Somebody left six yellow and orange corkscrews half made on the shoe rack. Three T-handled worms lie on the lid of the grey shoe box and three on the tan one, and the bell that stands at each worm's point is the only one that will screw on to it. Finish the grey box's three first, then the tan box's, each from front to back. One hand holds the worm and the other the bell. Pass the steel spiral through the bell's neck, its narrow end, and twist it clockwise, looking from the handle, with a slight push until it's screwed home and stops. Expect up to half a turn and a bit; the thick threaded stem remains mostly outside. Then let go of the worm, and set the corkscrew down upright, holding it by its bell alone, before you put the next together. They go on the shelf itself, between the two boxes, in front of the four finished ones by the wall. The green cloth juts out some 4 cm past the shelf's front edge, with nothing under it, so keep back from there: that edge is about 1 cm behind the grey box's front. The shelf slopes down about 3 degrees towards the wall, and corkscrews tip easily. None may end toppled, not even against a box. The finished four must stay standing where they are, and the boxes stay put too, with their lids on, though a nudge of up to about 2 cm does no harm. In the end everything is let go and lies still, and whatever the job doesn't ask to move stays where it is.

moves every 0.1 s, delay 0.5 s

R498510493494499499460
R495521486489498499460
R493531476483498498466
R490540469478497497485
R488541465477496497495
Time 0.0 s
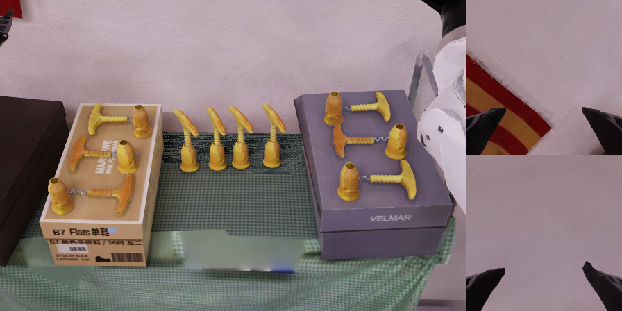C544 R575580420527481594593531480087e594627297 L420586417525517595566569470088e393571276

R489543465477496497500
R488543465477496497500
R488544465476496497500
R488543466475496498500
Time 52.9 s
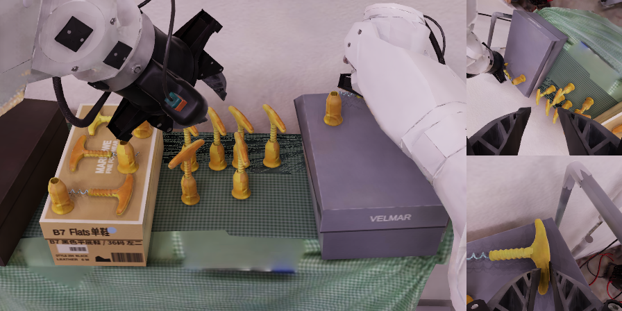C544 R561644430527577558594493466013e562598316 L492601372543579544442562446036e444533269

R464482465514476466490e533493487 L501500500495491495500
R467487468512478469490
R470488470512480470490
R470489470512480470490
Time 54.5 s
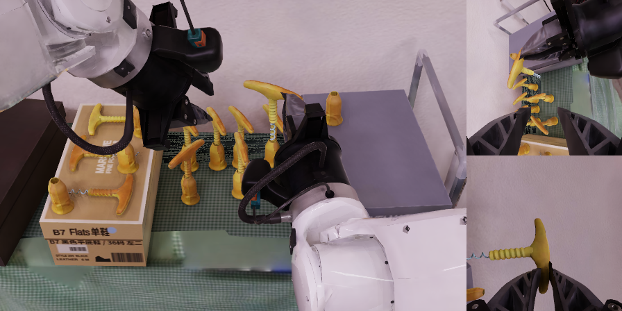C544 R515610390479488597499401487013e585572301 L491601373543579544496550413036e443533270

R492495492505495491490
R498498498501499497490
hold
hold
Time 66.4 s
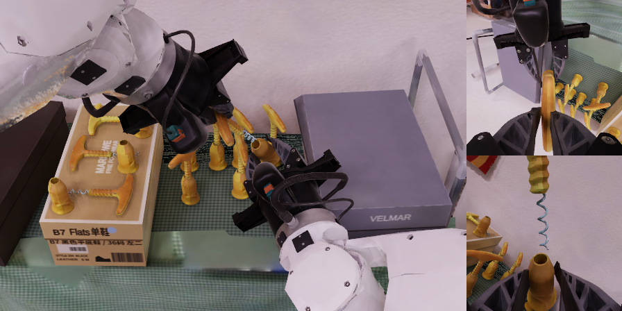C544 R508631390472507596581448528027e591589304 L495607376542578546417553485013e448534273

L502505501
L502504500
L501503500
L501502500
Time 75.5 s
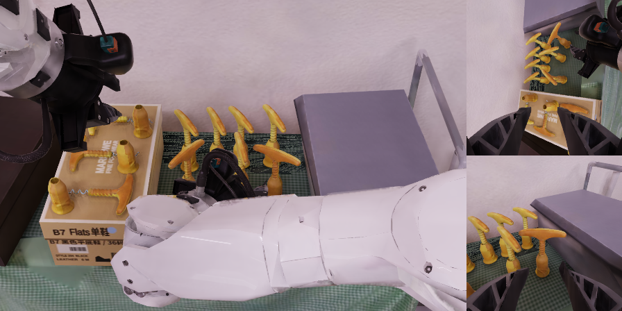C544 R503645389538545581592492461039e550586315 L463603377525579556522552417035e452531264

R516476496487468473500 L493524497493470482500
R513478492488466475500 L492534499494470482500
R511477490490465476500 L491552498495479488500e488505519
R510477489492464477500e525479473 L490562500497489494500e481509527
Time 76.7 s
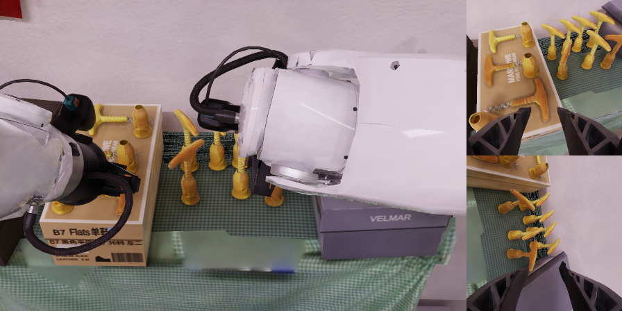C544 R507616382484569570502429570039e576550289 L456640377515578561596503473035e444536278

R510482493505470489500 Le488503500
R506485496504479494500
R502491499503489497500
R500497501
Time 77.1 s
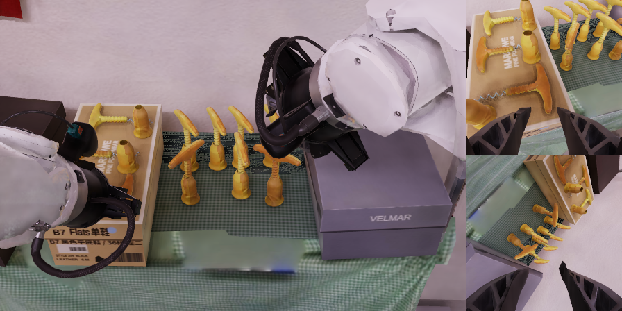C544 R514607375469577556434440545039e581544278 L456645377515578561597502474035e440539282

hold
hold
hold
hold
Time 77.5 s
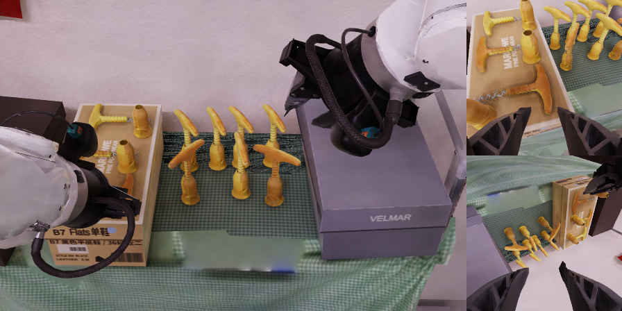C544 R518601372460579546413451507039e587546275 L456645377515578561597502474035e438539282

hold
hold
hold
L500504503
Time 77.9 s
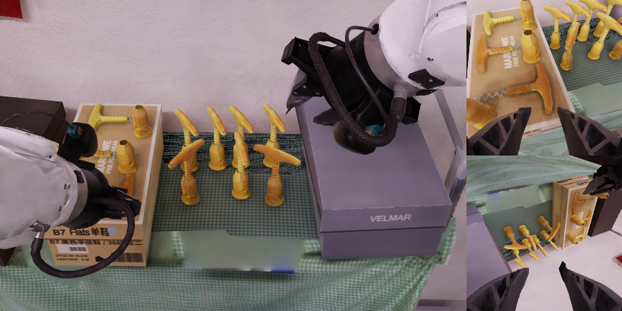C544 R518601372460579546413451507039e587546275 L456645377515578561597502474035e437540282

L501508507
L503513512
L504516514e494513518
L503515511e492512516
L502511509
L501505506
L501501503
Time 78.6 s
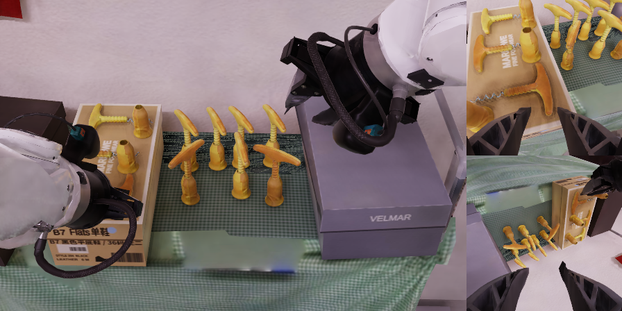C544 R518600372460579546413451507039e587546275 L456648379515578561597502474035e437541285

L500499501
hold
hold
L500499501501500500464
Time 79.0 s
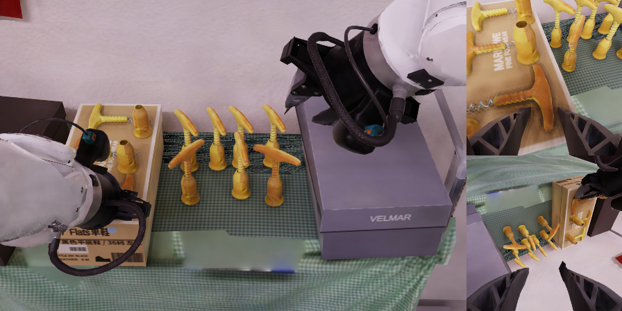C544 R518600372460579546413451507039e587546275 L458653383515578560597502474035e436545290

L500499501501500500464
L499500500500500500479
L500500500500500500488
L500500500500500500488
L500500500500500500488
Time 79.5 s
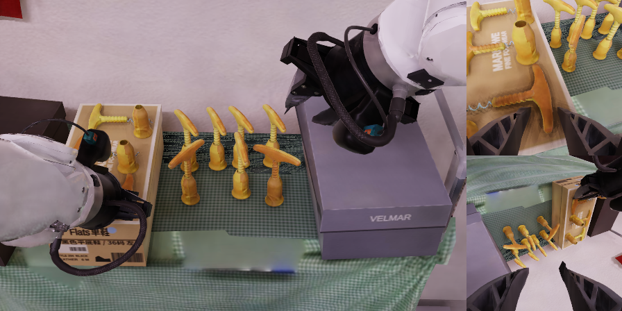C544 R518600372460579546413451507039e587546275 L458653383515578561597502474021e436545290

R500500500503493496500 L500489502
R500500500507486492500 L500477504
R501500500512477487500 L503458510501500498490
R501500499516469483500 L507447511501501497490
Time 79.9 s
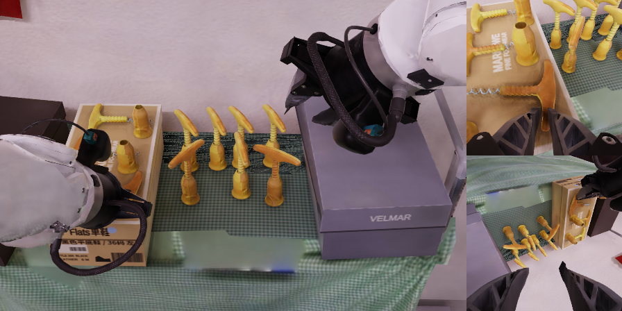C544 R518600372460579546413451507039e588546275 L458653383515578561596502474013e436545289

R500501498517466481500 L526446505503505487490e477495478
R499501498517466481500 L543452497504509477490e463502481
R498501498517465481500 L552462490503511470490
R499500498518463479500 L556469486503512468490
R500500499520460477500 L558474483503512467490
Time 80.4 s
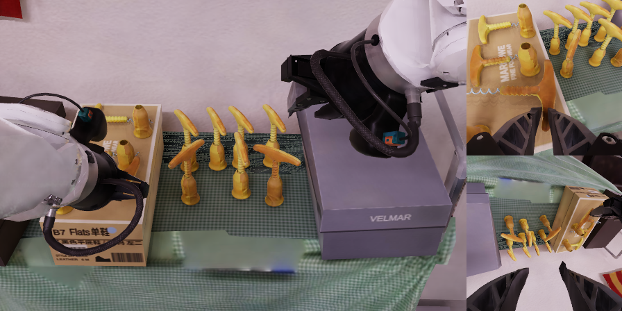C544 R518600372460579547408468476039e589548276 L458643384516579559596500473013e434543286

R502501499522457475500e494490494 L559477482502512466490e464531512
R504502498523454472500e491485492 L558479482502512467490e469536520
R508505497522456470500e490486493 L556479482502512467490
R507504499520461474500 L544485485501510474490
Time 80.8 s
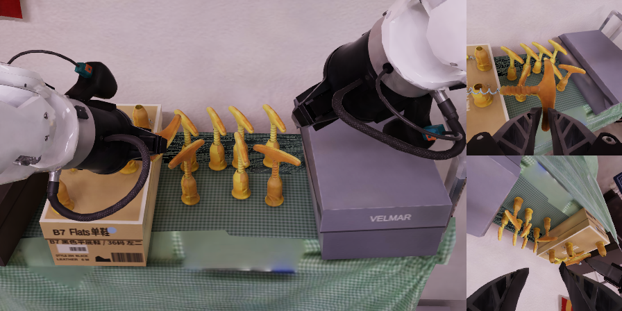C544 R518600372460578547430507428039e594555280 L480623381554562557584466457013e422545281

R504501501518465478500 L532492489500508481490
R502500501518466479500 L517496496500504490490
R501500501518466480500 L505501500e494512504
R501500500517467481500 Le492509500
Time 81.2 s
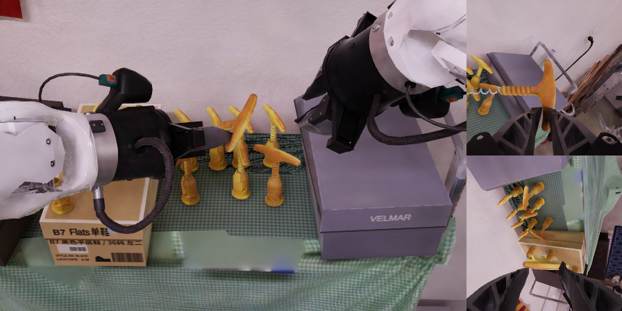C544 R517600372458578547481543412039e594554279 L501613374583530547555438444013e412554285

R502500501517468481500 L499499502
R501500501513475486500
R500500501509482490500
R500499501505491495500
